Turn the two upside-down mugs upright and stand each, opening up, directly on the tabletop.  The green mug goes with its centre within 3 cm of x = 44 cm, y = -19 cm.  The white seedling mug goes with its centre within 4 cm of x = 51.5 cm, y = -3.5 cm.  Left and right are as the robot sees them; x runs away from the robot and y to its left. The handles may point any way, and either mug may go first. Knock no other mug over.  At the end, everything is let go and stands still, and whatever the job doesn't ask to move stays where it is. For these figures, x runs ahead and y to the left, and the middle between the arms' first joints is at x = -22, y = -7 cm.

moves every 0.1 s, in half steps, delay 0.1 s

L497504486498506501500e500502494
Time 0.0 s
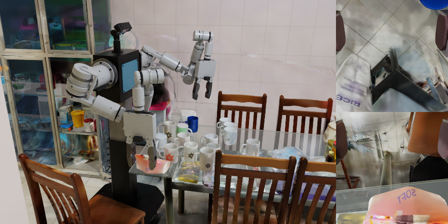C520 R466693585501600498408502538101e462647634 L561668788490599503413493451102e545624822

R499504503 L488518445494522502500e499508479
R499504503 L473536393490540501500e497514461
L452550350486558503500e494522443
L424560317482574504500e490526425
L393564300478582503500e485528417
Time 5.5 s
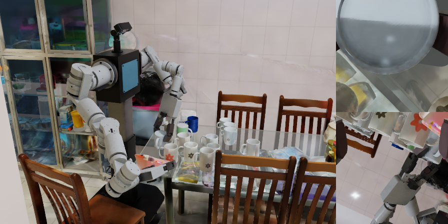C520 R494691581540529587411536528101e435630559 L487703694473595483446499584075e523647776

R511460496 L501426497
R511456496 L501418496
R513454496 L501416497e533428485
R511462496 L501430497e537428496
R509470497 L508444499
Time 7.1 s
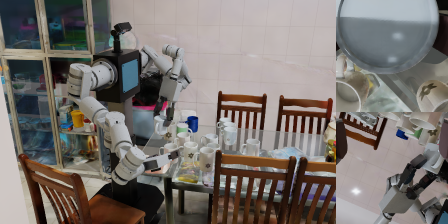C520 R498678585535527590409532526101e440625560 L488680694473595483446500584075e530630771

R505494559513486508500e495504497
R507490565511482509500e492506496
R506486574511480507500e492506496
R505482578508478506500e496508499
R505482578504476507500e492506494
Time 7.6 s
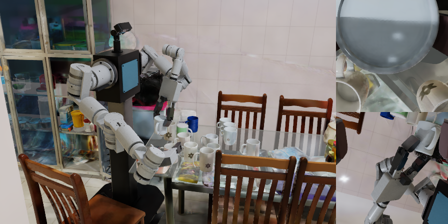C520 R501674603518519596404524514101e439626560 L488680694473595483446500584075e530630771

R497486579500476506500e492508494
R505474577498478501500e490516495
R522450583497478492500e492522501
R524446578494482487500e499518504
R524448570491486486500e493516498
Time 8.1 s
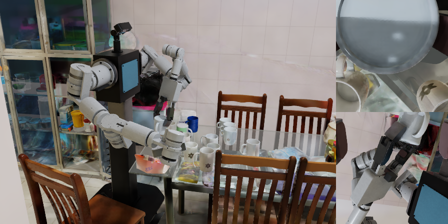C520 R503667623499523597403523494101e437629559 L488680694473595483446500584075e530630771

R522446560487490485500e494514500
R529436554485496482500e494514500
R534430545486500477500e494516500
R538424538487504475500e496514501
R540414531489510472500e494516502
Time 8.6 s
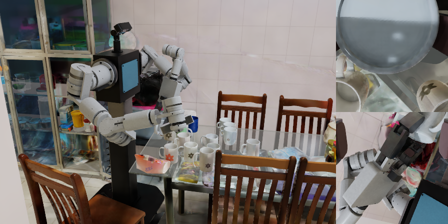C520 R511653635501535594407535488101e435632558 L488680694473595483446500584075e530630771

R539406523490514472500e492518501
R539400514493518473500e494514502
R534396508495520472500e497514503
R528394501497520472500e497512503
R522396497499520473500e499510503
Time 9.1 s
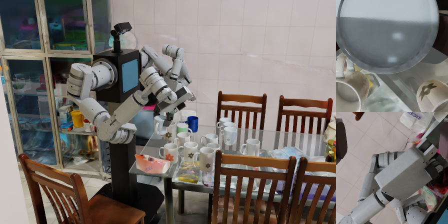C520 R522625639528539588419558500101e433636559 L488680694473595483446500584075e530630771

R516400492501518477500e499510504
R509408490501516478500e501508504
R504422488502514480500e497510503
R501436489503512484500e497510503
R499454492503510491500e497508503
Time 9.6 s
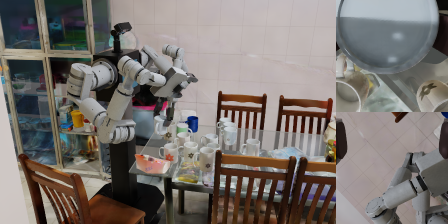C520 R524604637546531583431571511101e433638559 L488680694473595483446500584075e530630771

R499474496502504493500e499504503
R500492500e498504501
hold
hold
hold
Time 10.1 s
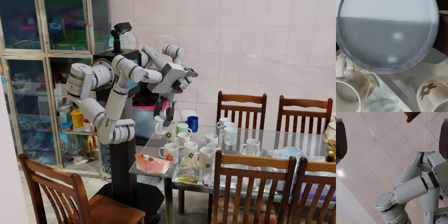C520 R524599636550528582434574514101e433639560 L488680694473595483446500584075e530630771

hold
L499498498e501502502
L497494492494504502490e502504506
L497488484489508506490e504508513
L496480476484510508490e506508517
L498472469480514509490e507510521
L502464463473518509490e508512525
L506454456469518508490e510514528
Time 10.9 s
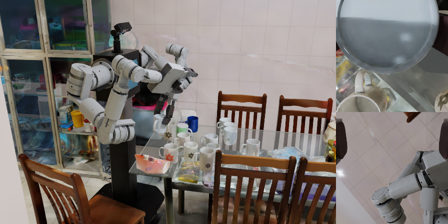C520 R524599636550528582434574514101e433639560 L487674688466590473455509589075e531631775

L514446453465518508490e511514532
L521436451460518507490e510516537
L532428451457516504490e511518539
L543420452453514499490e510518541
L552414455452512495490e508518542
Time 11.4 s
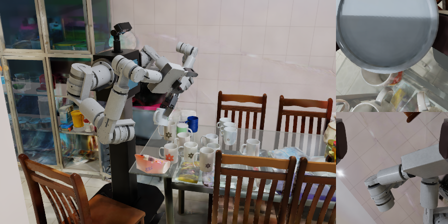C520 R524599636550528582434574514101e433639560 L493655674455572447471544585075e534636785

L561408461451512491490e508516542
L569404466450508489490e506516544
L578404474451504487490e505518545
L583406483452502482490e503516541
L585406490455500479490e503514539
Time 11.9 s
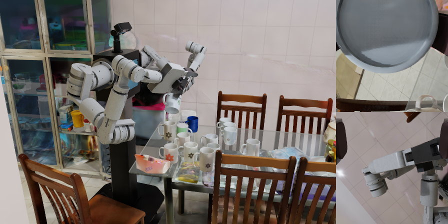C520 R524599636550528582434574514101e433639560 L512630665457547423486581557075e536640795

L583410497459498480490e503510535
L579416503464496480490e501510534
L574426507468494481490e499510530
L565436510473494482490e498510526
L552448510478494486490e499508522
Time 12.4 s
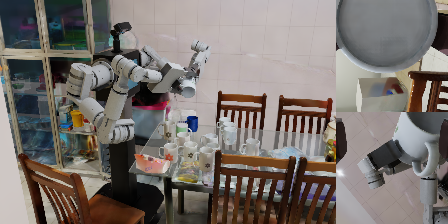C520 R524599636550528582434574514101e433639560 L530611665465529411500595531075e536642803

L537464509484496491490e499506515
L521480506492498494490e499504509
L509492503e501500502
hold
hold
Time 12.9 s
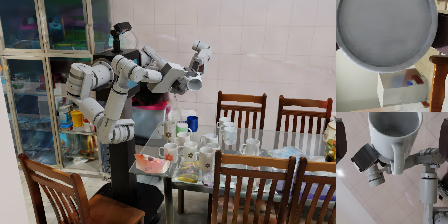C520 R524599636550528582434574514101e433639560 L536604667469522408505598521075e536643806

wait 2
R503502503
R505504509
R508508516
R511510520
R511508521
R510508524501502502500
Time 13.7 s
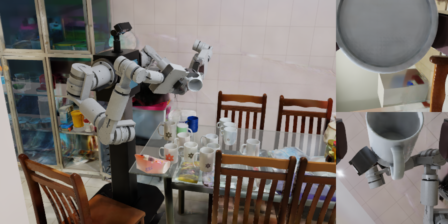C520 R526600639550528582434574514101e433641561 L536604667469522408506598521075e536643806

R510510524
R511510521
R511508521
R511508521
R512508523
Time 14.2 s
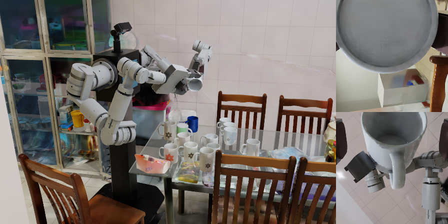C520 R530603645550528582434574515101e435643564 L536604667469522408506598521075e536643806

R511508521
R506504513
R506504513
R509504514
R509506514
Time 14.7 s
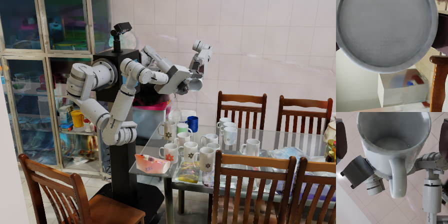C520 R532604649550528582434574515101e436644566 L536604667469522408506598521075e536643806

R506504513
R506504513
R506504513
R506502511
R505502509
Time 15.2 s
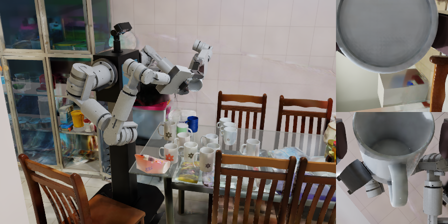C520 R534605652550528582434574515101e437644567 L536604667469522408506598521075e536643806

R504502507
R504502507
R504504507
R504502507
R504502505
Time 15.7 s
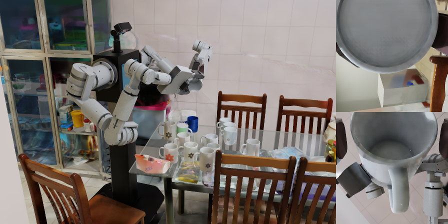C520 R535606654550528582434574515101e438645568 L536604667469522408506598521075e536643806

R501502504
R501502504
R502500506
R502500506
R501502504
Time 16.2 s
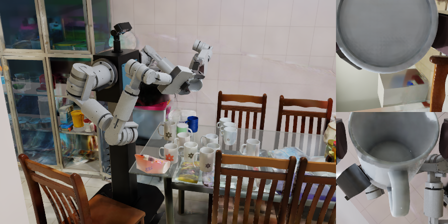C520 R536606655550528582434574515101e438645569 L536604667469522408506598521075e536643806

R503502503
R503500503
R501500502500500500460
R501500502500500500460
R501504504500500500460e510502509
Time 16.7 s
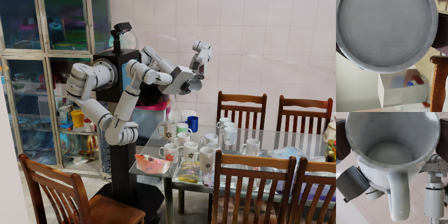C520 R536606657550528582434573515074e439645569 L536604667468521408506598520075e536643806

R503500501500500500460e510502509
R501500504500500500460
R501500504500500500460
R503502503
hold
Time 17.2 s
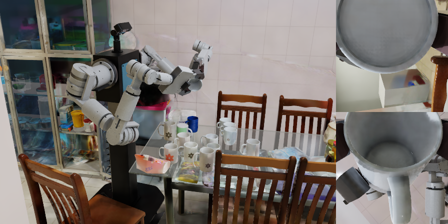C520 R537606657550528582434573516075e440646571 L536604667469522407506598521075e536643806

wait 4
L500500500500500500538
L500500500500500500538
L500500500500500500538
hold
hold
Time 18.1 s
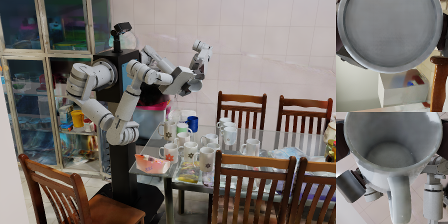C520 R537607657550529582434574515075e440646571 L536604667469522408505598521100e536643806

L500500500499500498505
hold
hold
hold
hold
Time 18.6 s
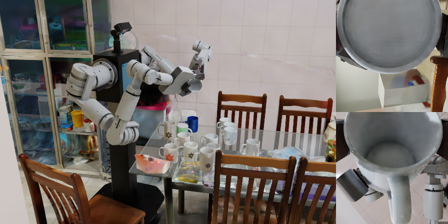C520 R537607657550529582434574515075e440646571 L536604667469522408506598521102e537642809

hold
L515496531e504496520
L542484600501500502500e514484561
L557466652e518474591
L546464630e513476576
L522480558e505488534
L504496511
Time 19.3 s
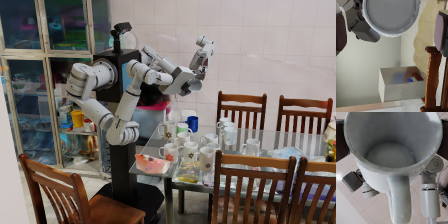C520 R537607657550529582434574515075e440646571 L545598692469521407505598521102e539639820

hold
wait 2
R507506502497500499490e503498503
R525524506491500497490e511498509
R549552515483500493490e519496519
R569578523475498489490e527498529
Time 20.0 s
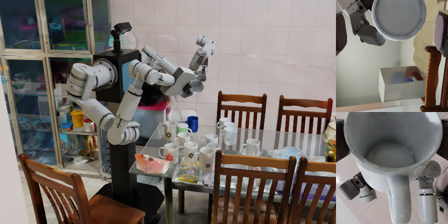C520 R542613658551532580436576510075e443646574 L545598692469521407505598521102e539639821

R583602527466498488490e534494537
R592622530458496487490e541492545
R596638533448492484490e545488552
R591644533441488480490e546488561
R587644528434482478490e545488565
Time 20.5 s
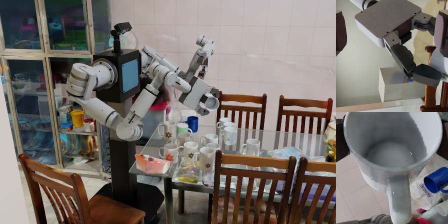C520 R567646664554556563449581471075e452644585 L545598692469521407505598521102e539639821

R581638521429478477490e544486569
R576624513426476474490e539486571
R570604508424472475490e535486573
R565580504424470475490e533484573
R560552503428470475490e527486569
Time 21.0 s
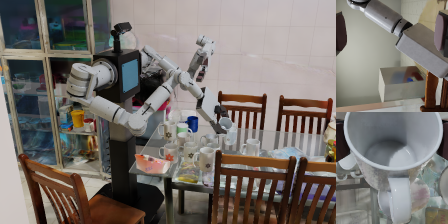C520 R586674664558575533476554419075e461641601 L545598692469521407505598521102e539639821

R551532502432472479490e522486564
R545514502441474482490e517486556
R538500506451478485490e513488544
R527494504465484489490e509492533
R516494505478490492490e504496520
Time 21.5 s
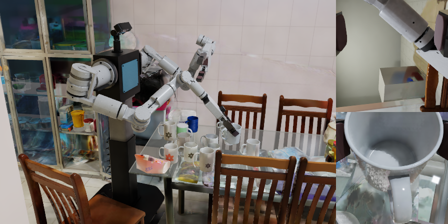C520 R598680664567574506504504400075e466638615 L545598692469521407505598521102e539639821

R507498502492496496490e501500508
hold
hold
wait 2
R498504501
R498508501501500502490
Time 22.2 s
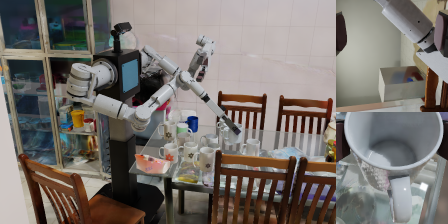C520 R600679664569573503507498400075e466638617 L545598692469521407505598521102e539639821

R498516501499502504490
R496524499499502504490
R496526501
R498528501501500504490
R498528501
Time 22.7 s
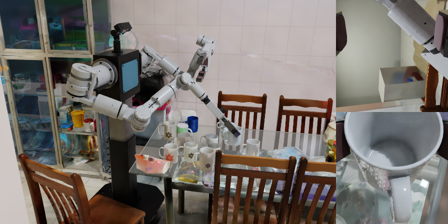C520 R599685665566575503507498400075e466639618 L545598692469521407505598521102e539639821

R500526500
R498528501
R497530499
R500530500
R500528500
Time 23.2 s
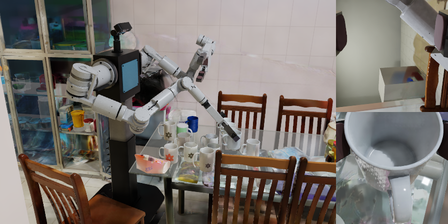C520 R599691665566575503507498400075e464642618 L545598692469521407505598521102e539639821

R497528499
R497528499
R500530500
R500528500e495506491
R497528499e496504489
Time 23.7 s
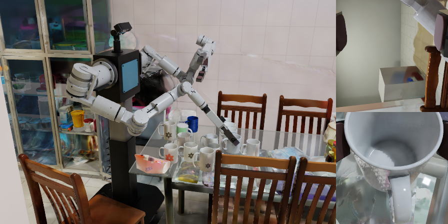C520 R599699665566575503507499400075e462645618 L545598692469521407505598521102e539639821

R499528496
R500528500
R500530500
R499528498
R497528499
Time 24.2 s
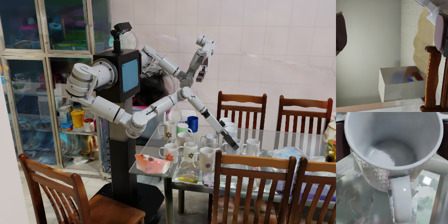C520 R599705665566575503507498400075e461647617 L545598692469521407505598521102e539639821

R498520501
R500514500
R500506500
hold
R500500500500500500537
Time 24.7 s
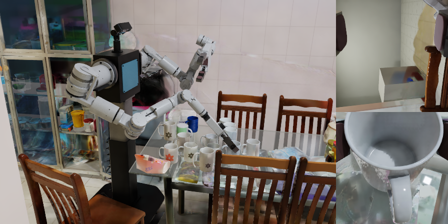C520 R599708665566575503507498400075e460648617 L545598692469521407505598521102e539639821

R500502500500500500537
R500502500500500500537
Re502494493
hold
hold
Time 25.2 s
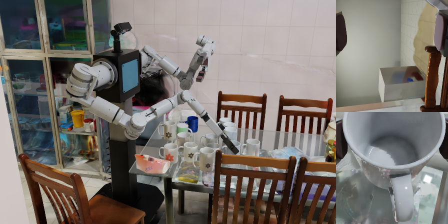C520 R598710665565576503507498400101e460648617 L545598692469521407505598521102e539639821

hold
R498494501
R500486500
R500472500
R500462500
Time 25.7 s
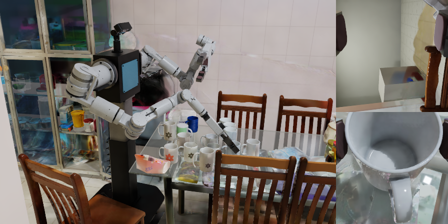C520 R599707665566575503507498400101e461647617 L545598692469521407505598521102e539639821

R503446501
R503436501
R503428501
R503426501
R503436501
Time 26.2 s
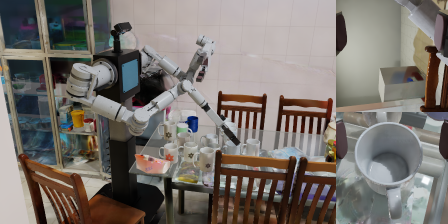C520 R599691664566575503506498400101e465640616 L545598692469521407505598521102e539639821

R503448501
R501472502
R501492502
hold
hold
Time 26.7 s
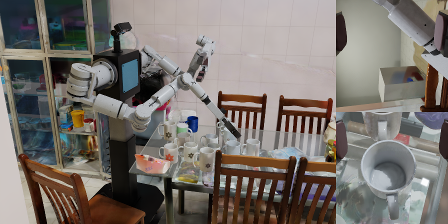C520 R599684664566575503506498400101e467636616 L545598692469521407505598521102e539639821

L495528497507500502500e500500500
L478600497531504511500e504494494
L456688506559506520500e509484489
L443752536582504525500e511480484
L441782583599498524500e512478479
L453774632608492519500e513476477
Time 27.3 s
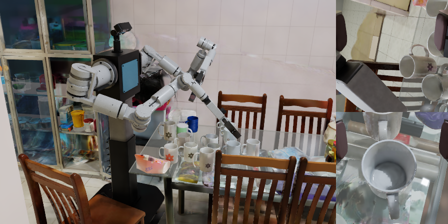C520 R599684664566575503506498400101e467636616 L536642698461558428491575565102e541636819

L474736667606486509500e513474475
L493678675593486500500e509478478
L504618651573488497500e506484481
L506562595545490495500e504490488
L504520537516496497500e501496496
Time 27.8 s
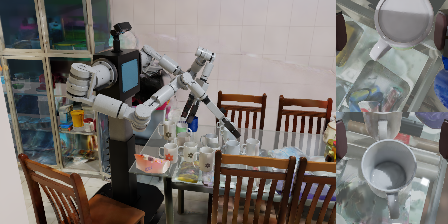C520 R599684665566575503506498400101e467636616 L531691738462592488477504597102e543631813

L502502506
hold
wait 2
L493520498502502499500e495512497
L480554492503504495500e487534498
L474560492501504496500e484540501
